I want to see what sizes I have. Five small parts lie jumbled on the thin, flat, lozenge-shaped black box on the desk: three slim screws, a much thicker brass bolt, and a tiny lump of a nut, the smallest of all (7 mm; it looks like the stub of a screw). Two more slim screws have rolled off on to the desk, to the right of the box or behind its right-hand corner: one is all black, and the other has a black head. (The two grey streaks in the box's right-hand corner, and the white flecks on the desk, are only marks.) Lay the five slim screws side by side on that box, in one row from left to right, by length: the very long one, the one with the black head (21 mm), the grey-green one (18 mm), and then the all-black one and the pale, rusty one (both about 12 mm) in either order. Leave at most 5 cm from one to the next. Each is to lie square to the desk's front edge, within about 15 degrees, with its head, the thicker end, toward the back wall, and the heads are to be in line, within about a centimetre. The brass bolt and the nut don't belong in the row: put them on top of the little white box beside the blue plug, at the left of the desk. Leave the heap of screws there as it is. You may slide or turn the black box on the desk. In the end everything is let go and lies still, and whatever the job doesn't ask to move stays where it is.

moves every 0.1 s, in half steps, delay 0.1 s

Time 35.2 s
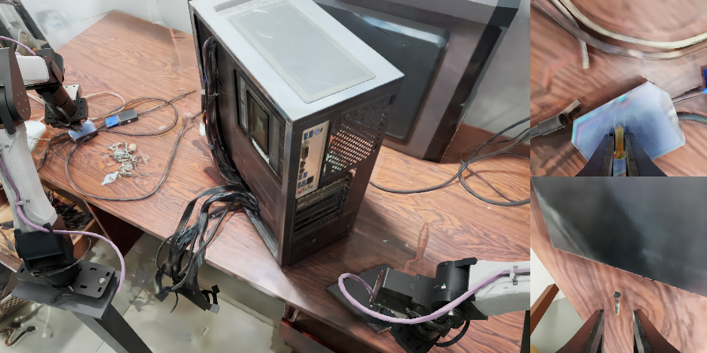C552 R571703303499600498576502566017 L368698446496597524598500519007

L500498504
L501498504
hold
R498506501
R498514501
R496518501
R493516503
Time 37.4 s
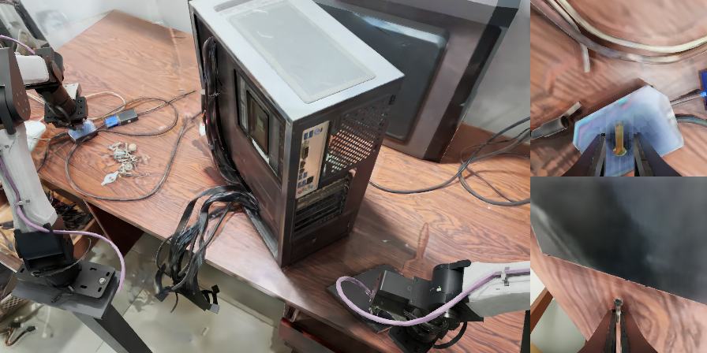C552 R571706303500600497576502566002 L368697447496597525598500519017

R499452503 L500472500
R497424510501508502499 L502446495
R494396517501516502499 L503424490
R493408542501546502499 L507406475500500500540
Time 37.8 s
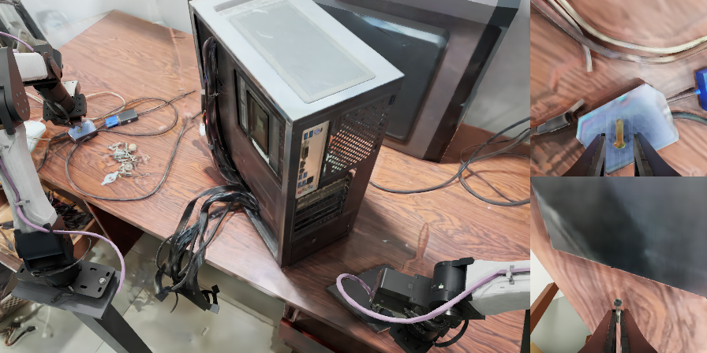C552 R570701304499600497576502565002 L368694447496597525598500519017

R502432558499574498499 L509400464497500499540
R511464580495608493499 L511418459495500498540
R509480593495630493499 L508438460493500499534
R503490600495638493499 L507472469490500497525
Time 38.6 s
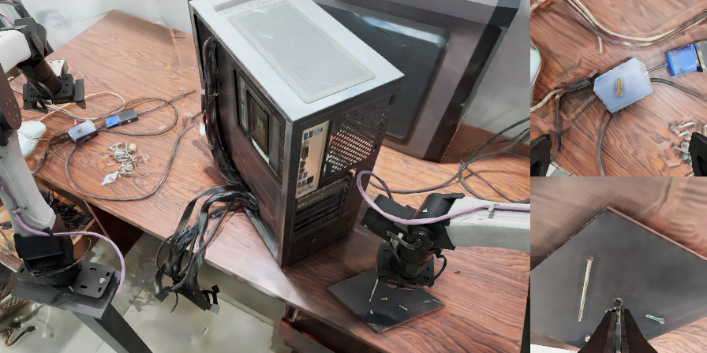C552 R565695329497600499596502472002 L369675442495596526598500519089

R499512513500532500499 L500502496
R499506509500518500499 L500502496
R502504506500510500499
R507502501499506498499
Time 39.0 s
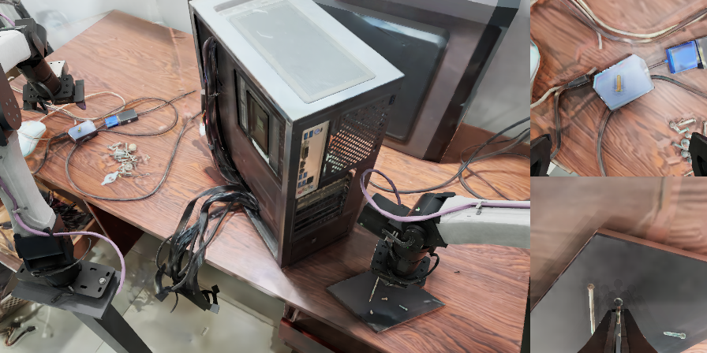C552 R563699331497600500590503457002 L369675441495597525598500519089

R508502499499506496499
R510498498499504496499
R510496498497504497499
R512494497
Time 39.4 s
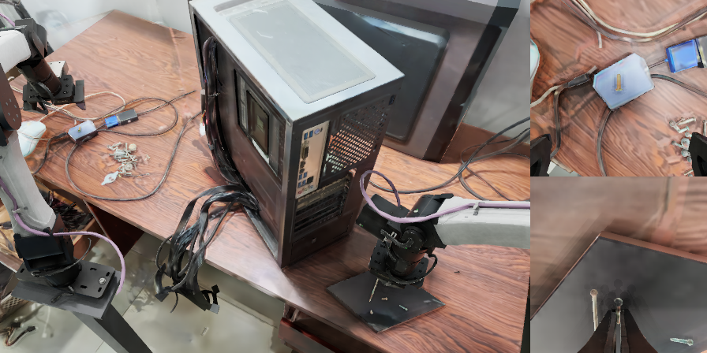C552 R563700332496600501590504456002 L370675441496597525598500519089

R512494497
R511494496
R509494496
R505494496
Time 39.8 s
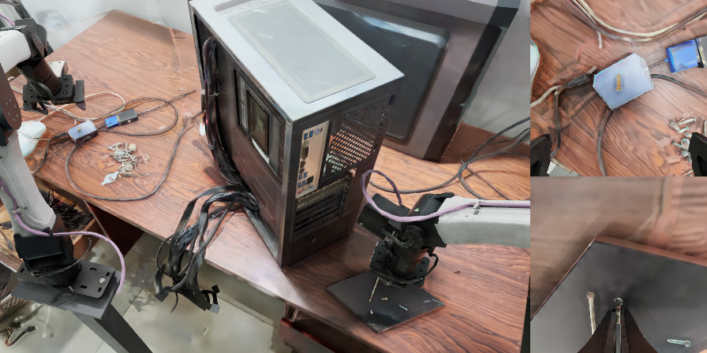C552 R564700332497600500589502455002 L370675441496597525598500519089

R502494499
R498494501
R497494503
R495494504
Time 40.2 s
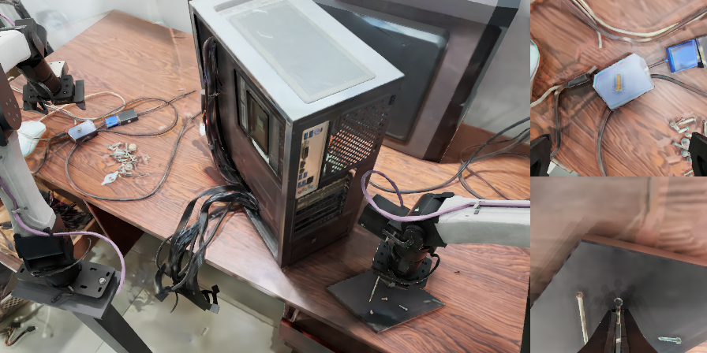C552 R565700331499600498589500455002 L370675441496597525598500519089

R495494504
R493494503
R494496502
R494496502
R496496501
R498498501
R498498501
hold
R498500501
R498504501
R498508501
R498512501
R500512500502500499514
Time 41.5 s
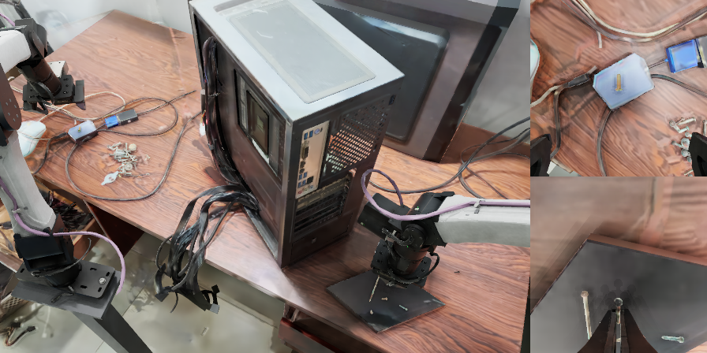C552 R564699331498600499589501455002 L370675441496597525598500519089

R501512497500500500510
R503512497499500498507
R505512496
R507500495
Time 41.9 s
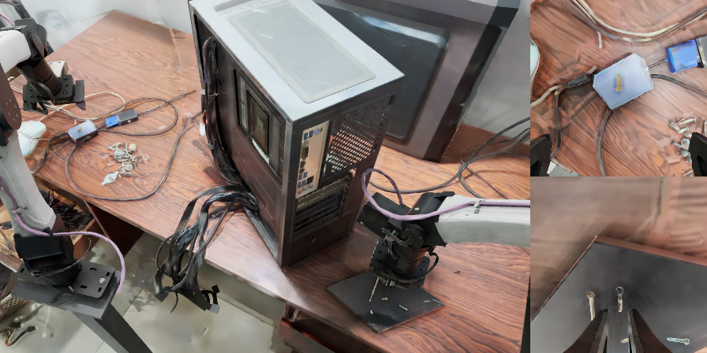C552 R564699332497600500589503455012 L370675441496597525598500519089

R507488495
R498478484499496498500
R488466475499490498500
R465470451499478498510
R446478429499468498510
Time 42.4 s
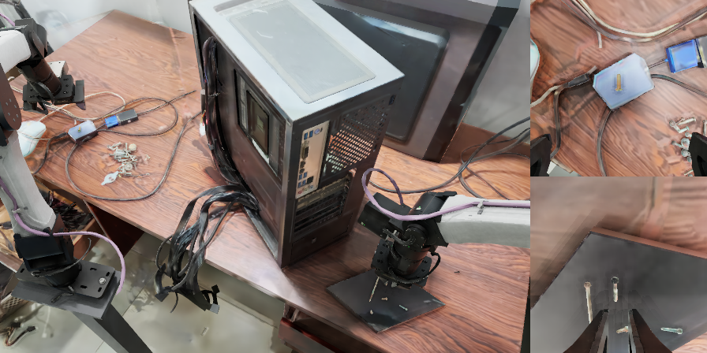C552 R563697330497600499590502457014 L370675441496597525598500519089

R447500422499466498506
R456514427499470496500
R474520457499482496500
R487526477499490496500
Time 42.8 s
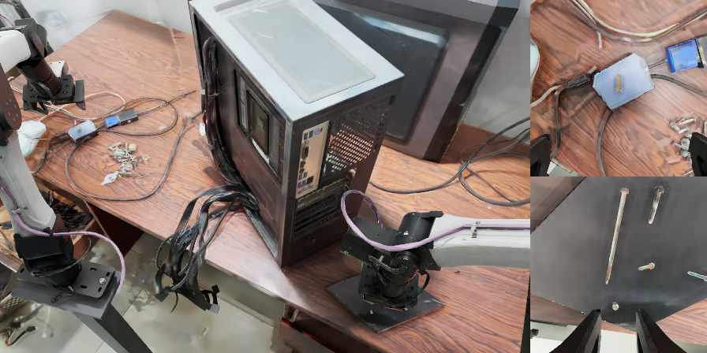C552 R555695318497600499597503474021 L370675441496597525598500519089

R495526493
R501524497
R503520497
R505520496
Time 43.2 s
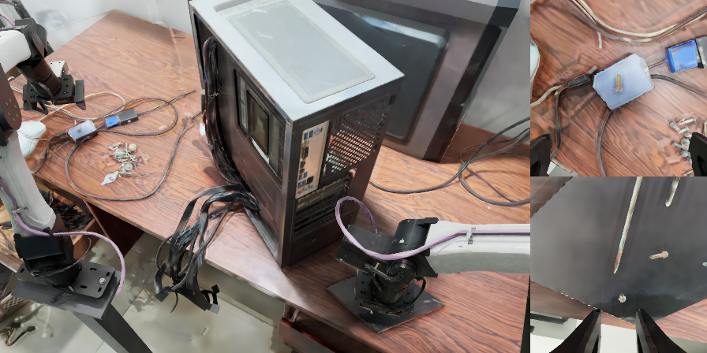C552 R553696317496600499597504476021 L369675441496597525598500519089

R505520496
R505520496
R505518496
R505512496
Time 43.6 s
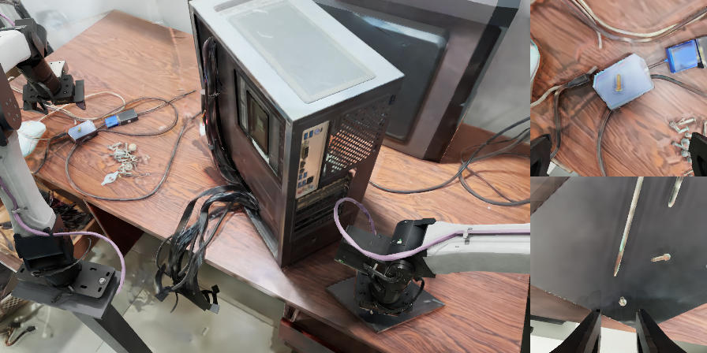C552 R553698317497600499597502476021 L369675441496597525598500519089

R503506497
R503502497
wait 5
R502504499
R501508497
R501518497
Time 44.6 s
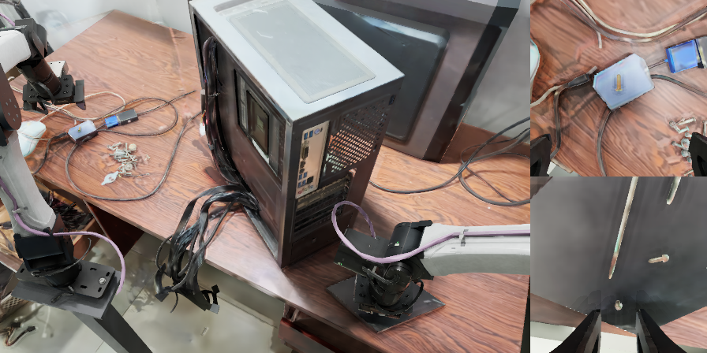C552 R554699316498600498597501477021 L369675441496597525598500519089

R499524498
R498522501
R496514501
R495506504503502503495
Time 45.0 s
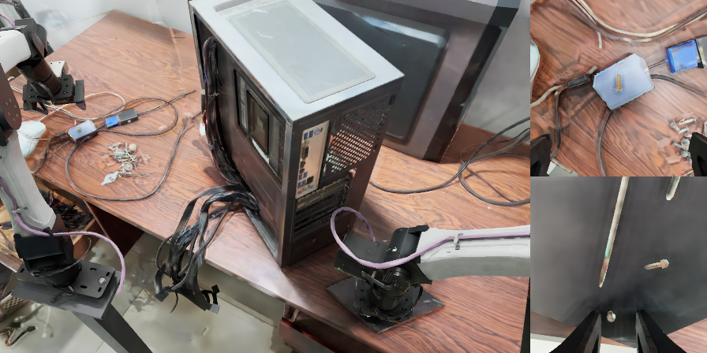C552 R555702316499600498597500477021 L369675441496597525598500519089

R495506504503502503495
R495504504
R495504504
R495504504
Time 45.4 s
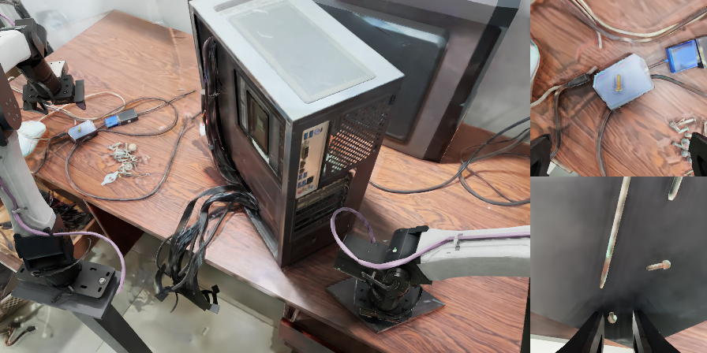C552 R554702316499600498597500477017 L369675441496597525598500519089

R495502504
R497502503
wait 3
R499502503500500500483
R499502503500500500483
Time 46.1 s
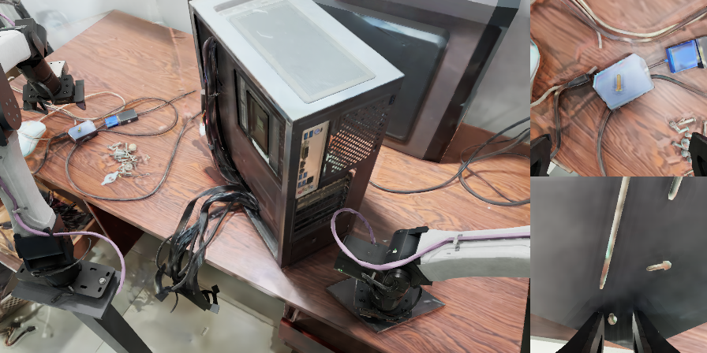C552 R554702316499600499597501476012 L369675441496597525598500519089

R501504502500500500494
hold
R504484499
R504464499
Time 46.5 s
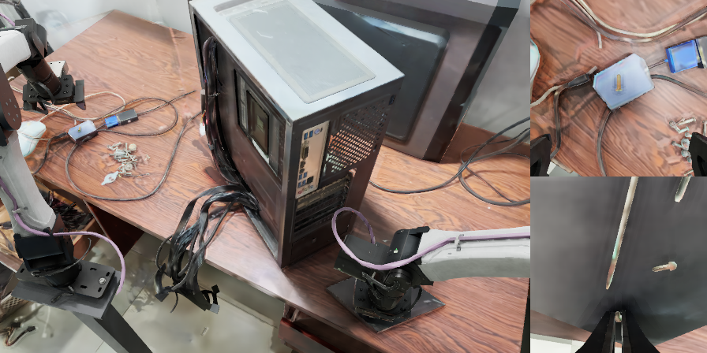C552 R554702316497600499597502476004 L369675441496597525598500519089

R498442501499492498497
R494420502499484498497
R478424504500454500497
R470438506500426500497
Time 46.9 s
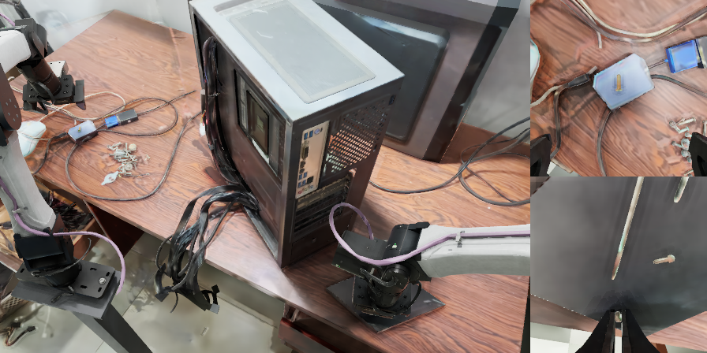C552 R552698317498600499598501479004 L369675441496597525598500519089

R458456504500388500497
R450472505499362496497
R444484505500342494497
R440484507499330496497
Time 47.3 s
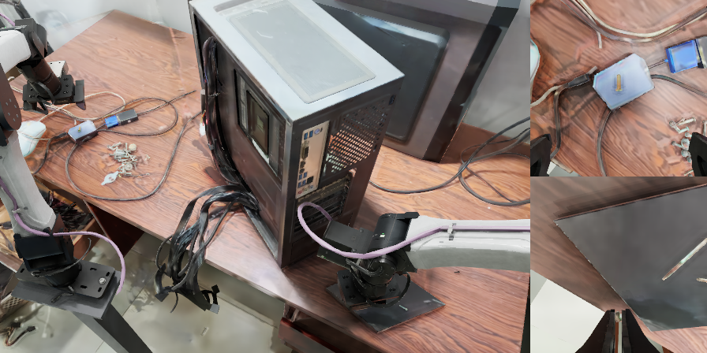C552 R545694319497600499596503528004 L369675441496597525598500519089

R444484505499332498497
R447488506499336498497
R458506502499364498497
R468524500499388496497
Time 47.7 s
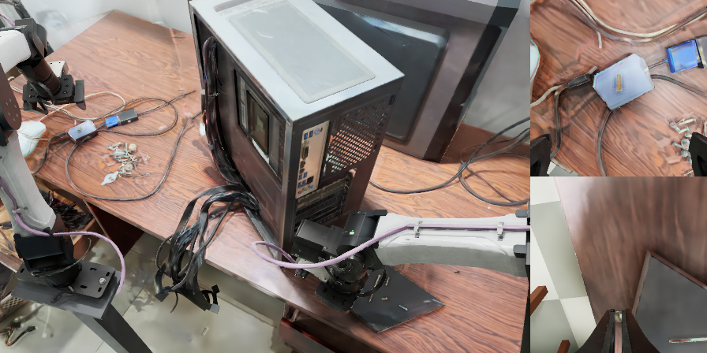C552 R537696322499600498550502587004 L369675441496597525598500519089

R481528497497424499497
R485524500498452501497
R483506500499472507497
R487500499498484505497
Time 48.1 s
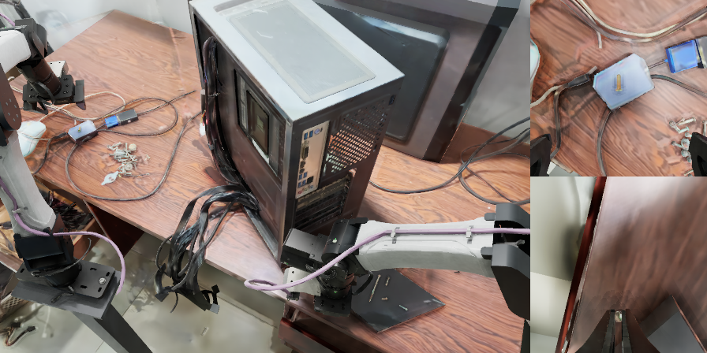C552 R535703323503600498516502599004 L369675441496597525598500519089

R492498497497490503497
R496498495496492501497
R498496494496494501497
R500492494496494501497
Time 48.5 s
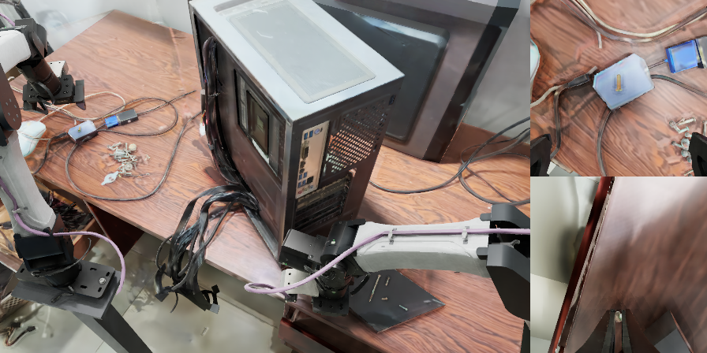C552 R534704324501600499512501599004 L369675441496597525598500519089

R500492494
R501490493
R500490494
R500490494
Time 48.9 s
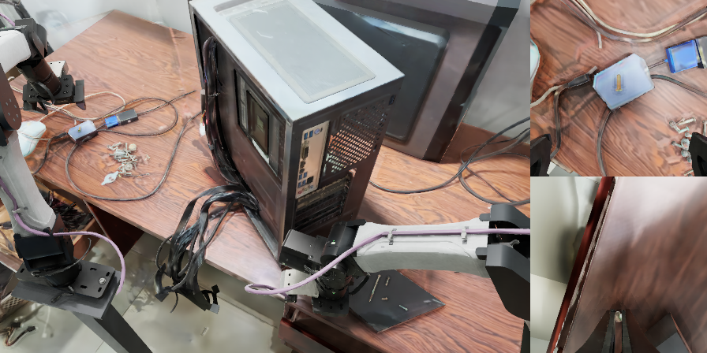C552 R534705324501600499511501599004 L369675441496597525598500519089

R500490496
R500490496
R499490496
R497490497
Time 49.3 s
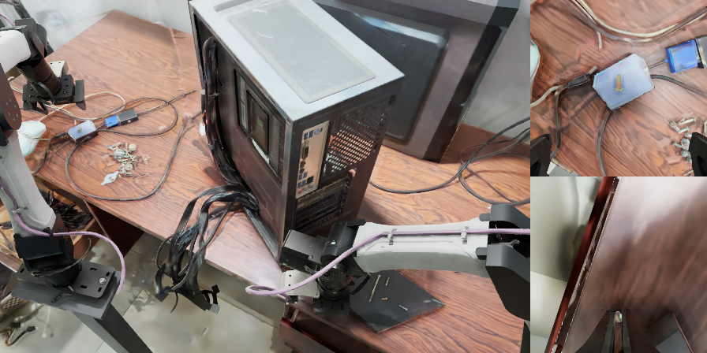C552 R534705323502600498510502600004 L369675441496597525598500519089

R495490498
R494490500
R494490502
R493492503
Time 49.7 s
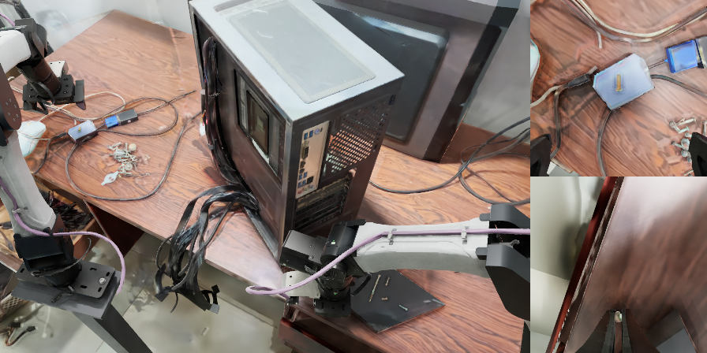C552 R534704323503600497510503600004 L369675441496597525598500519089

R494492502
R494494502
R496494501
R498494501
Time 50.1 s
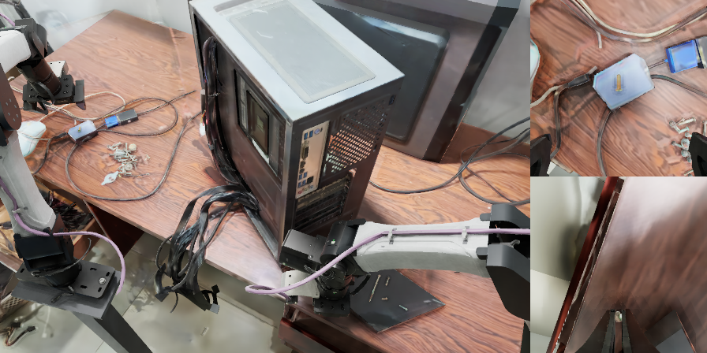C552 R534704323502600497509503600004 L369675441496597525598500519089

R498496501
R498496501
R498496501
hold
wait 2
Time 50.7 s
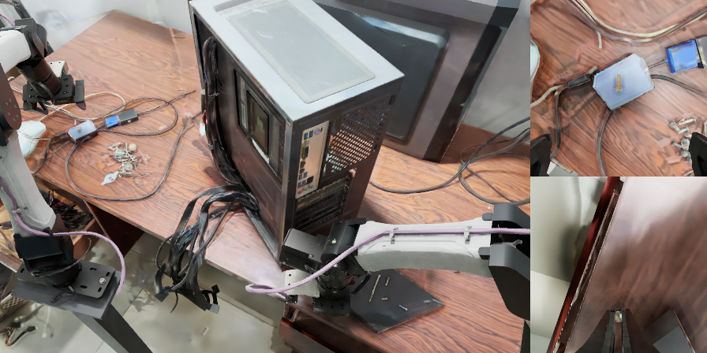C552 R534703323501600497509503600004 L369675441496597525598500519089

hold
R500504500
R500506500
R500510500
R500512500
R502514499500500500514
R504514499499500498510
R506512498499500498507
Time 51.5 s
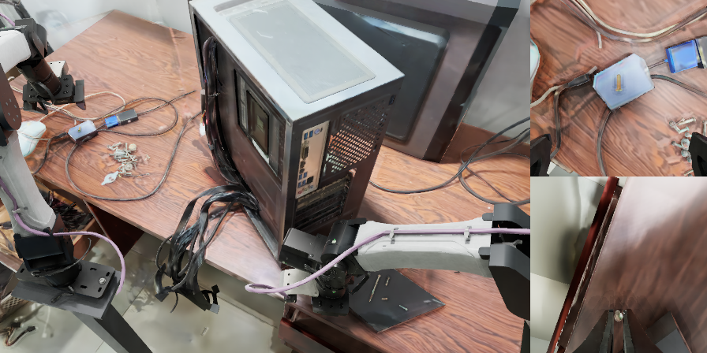C552 R533703324500600498509502600010 L369675441496597525598500519089

R507512497
R507490497
R509470496
R518446497499504496500
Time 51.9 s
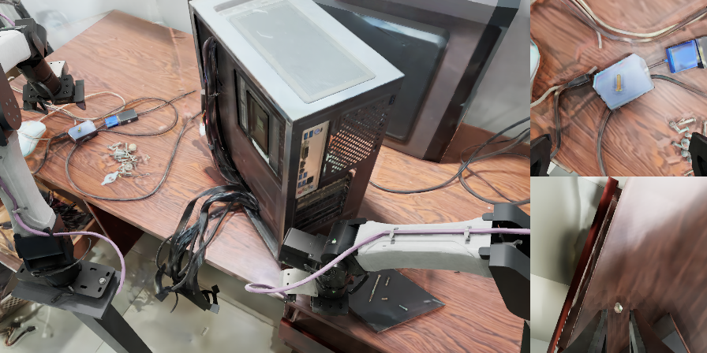C552 R533703324500600498509502600013 L369675441496597525598500519089

R525424498499508498500
R558434498499522498505
R592456499499534498505
R640486495497548493500
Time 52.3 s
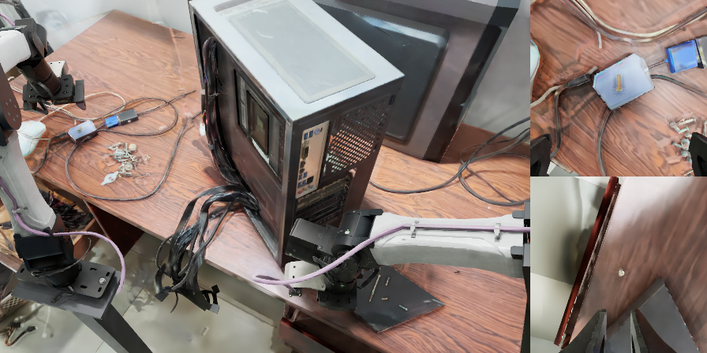C552 R536693322498600499513502599016 L369675441496597525598500519089

R665506498497560493500
R652516503499560496500
R633522505500558500500
R589536507503544503500
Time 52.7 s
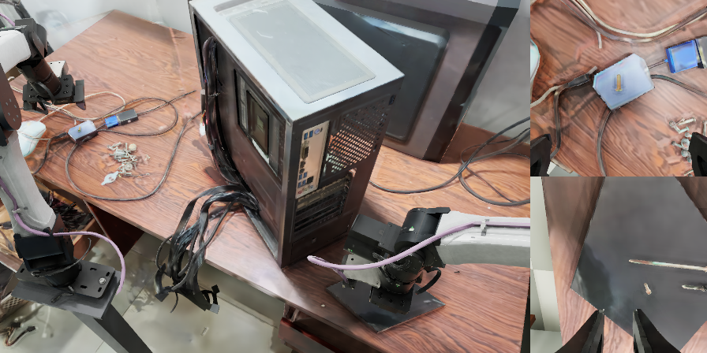C552 R563692320502600496539503592018 L369675441496597525598500519089

R561550506503532501500
R526548507503520501500
R508538510503512501500
R498524512503506501500
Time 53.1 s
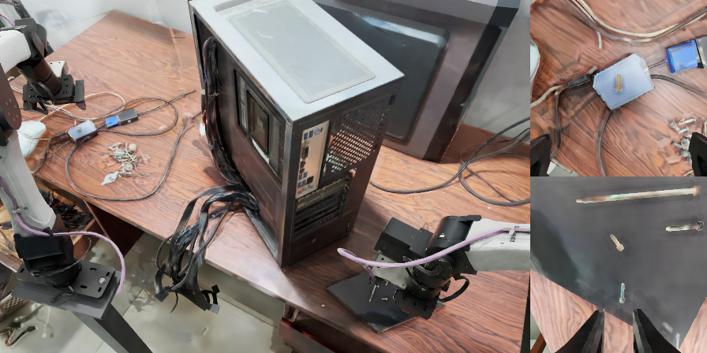C552 R573697319500600497553502585018 L369675441496597525598500519089

R501518508
R508518503
R512518502498504494500
R513518501498504494500
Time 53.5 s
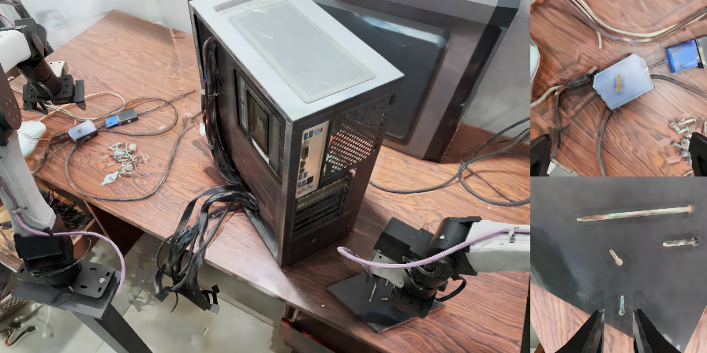C552 R571697321498600499554502584018 L369675441496597525598500519089

R513518501498504494500
R513516499498504494500
R508512499498502494500
R504506500
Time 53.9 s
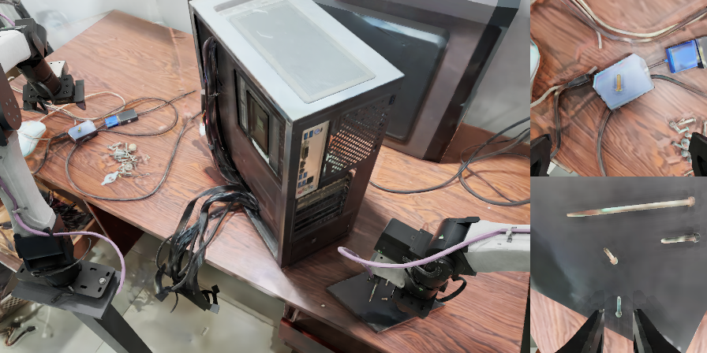C552 R573699320499600498555502584018 L369675441496597525598500519089

hold
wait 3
R500502500
R500506500500504500500
R500514500
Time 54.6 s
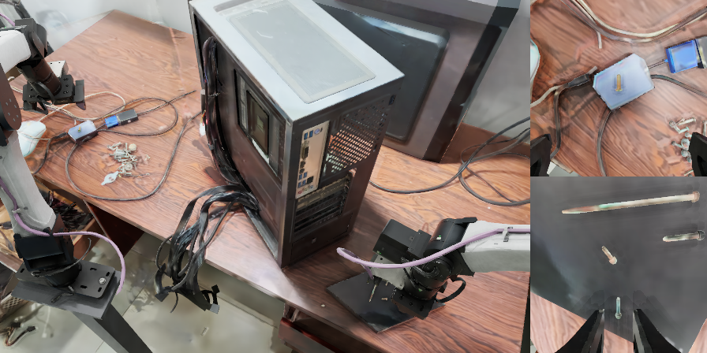C552 R573700320500600497555502583018 L369675441496597525598500519089

R500522500500506500500
R501520497
R499514498
R498506501501502502495
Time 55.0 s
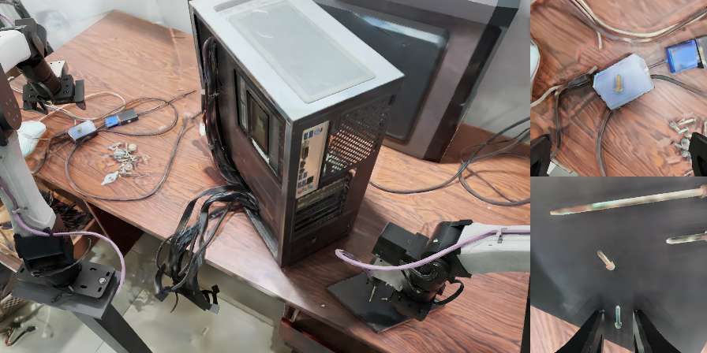C552 R573702320500600497557502582018 L369675441496597525598500519089

R498506501501500502495
R498506501
R498506501
R500504500
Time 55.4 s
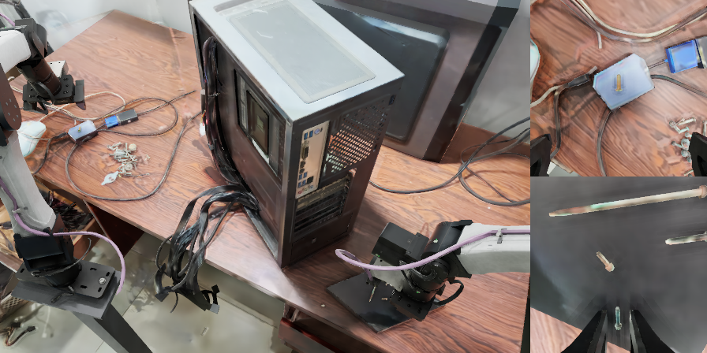C552 R573702320500600497558502582014 L369675441496597525598500519089

R501504497
hold
hold
hold
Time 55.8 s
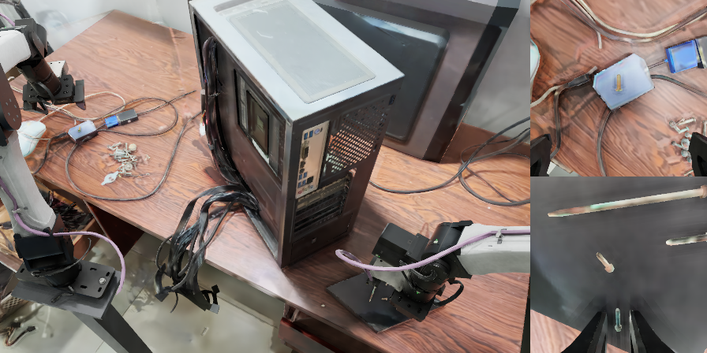C552 R573702320500600497558502582013 L369675441496597525598500519089

hold
R502502499500500500487
R502502499499500498487
R502504499
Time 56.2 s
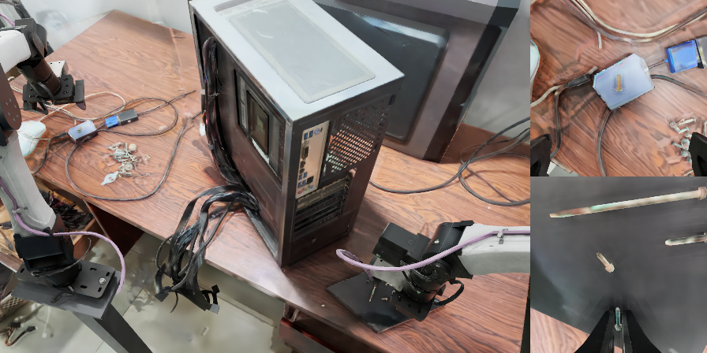C552 R573702320499600498558502582003 L369675441496597525598500519089

R503502497
R502484499
R500466500
R500448500500492500498
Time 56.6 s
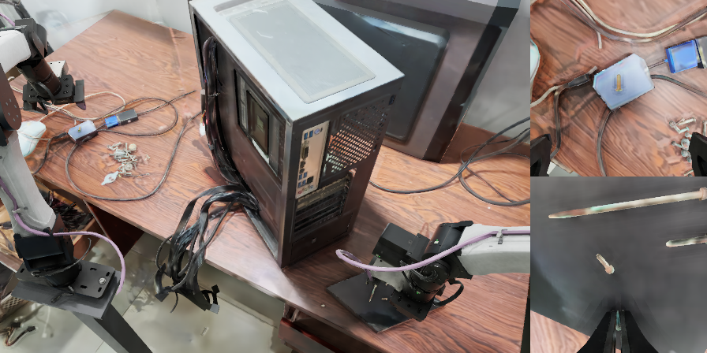C552 R573702320499600497558502582003 L369675441496597525598500519089

R499430503500484500498
R496434510501454502498
R493442520502428506498
R495458526501390504498
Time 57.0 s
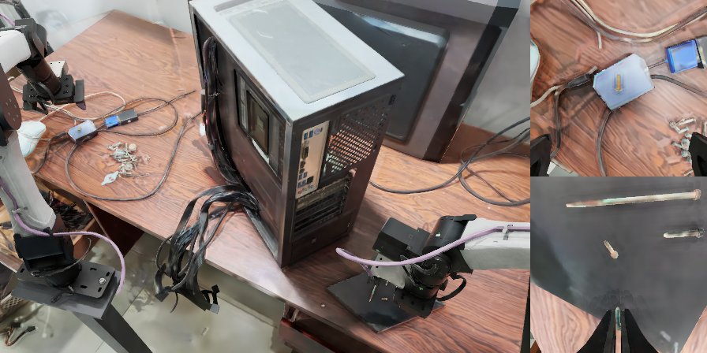C552 R573698321501600496549503587003 L369675441496597525598500519089

R499466529501362504498
R494470533501342504498
R493474535501330504498
R494482533501330502498
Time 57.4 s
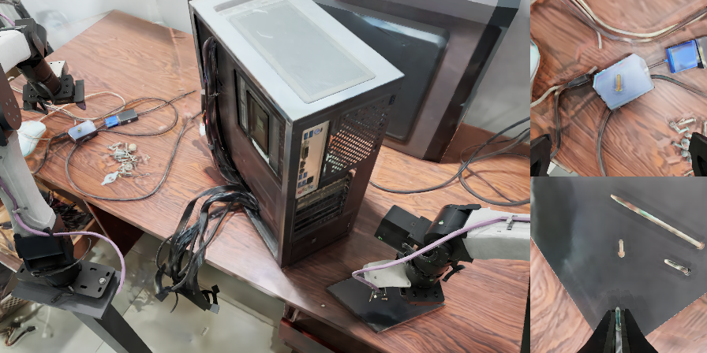C552 R574696326502600497490503599003 L369675441496597525598500519089

R495486530501334502498
R494492524501362502498
R494496522501386502498
R490502517503424503498
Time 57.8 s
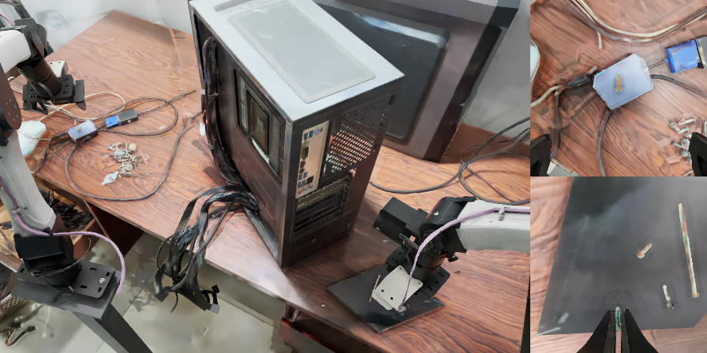C552 R573697331504600497427504568003 L369675441496597525598500519089

R489506515503450503498
R490504513504472505498
R494504507503484503498
R499500503501490502498
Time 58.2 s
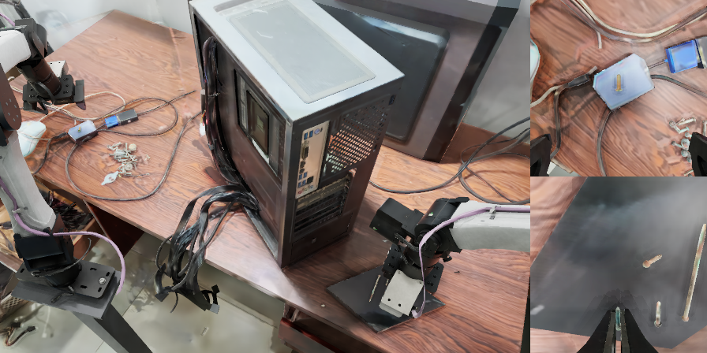C552 R572700333503600499412503548003 L369675441496597525598500519089

R499498503500494500498
R499496503
R500494500
R500490500
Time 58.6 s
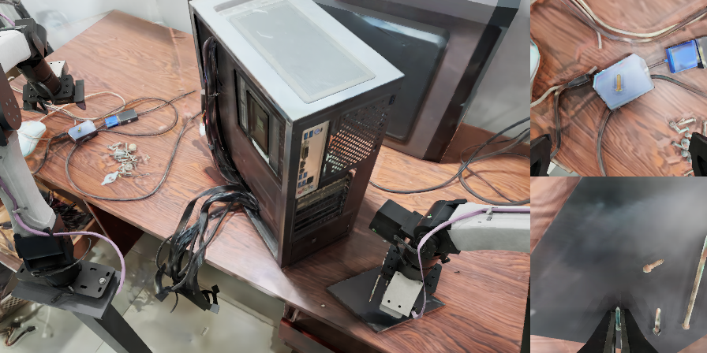C552 R571701334502600499411502546002 L369675441496597525598500519089

R502490499
R502490499
R502490499
R502490499
R502490499
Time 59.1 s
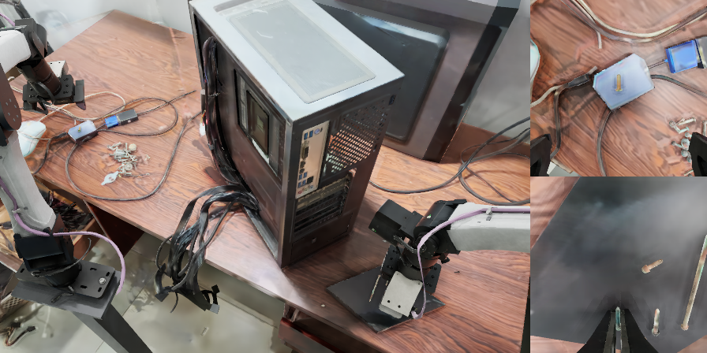C552 R571701334502600499411502546002 L369675441496597525598500519089

R502490499
R499490503
R497490503
R495490504
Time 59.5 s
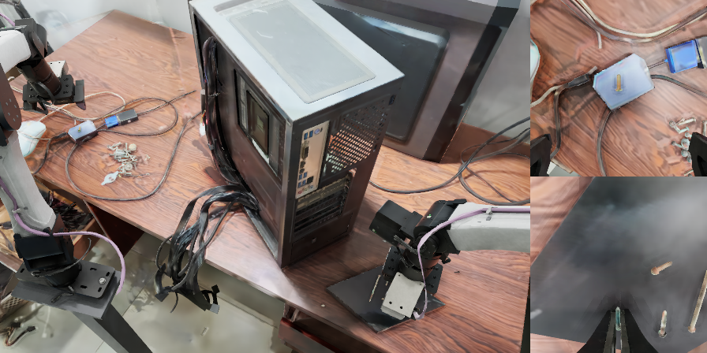C552 R572701333504600498411504545002 L369675441496597525598500519089

R495492504
R497494503
R497494503
R497496503
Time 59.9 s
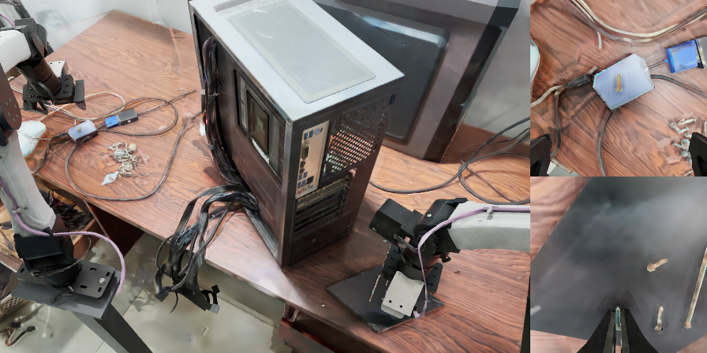C552 R572701333503600499411503545002 L369675441496597525598500519089

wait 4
R500502500
R500506500
R500508500
R500512500
R500512500500500500514
R500514500500500500509
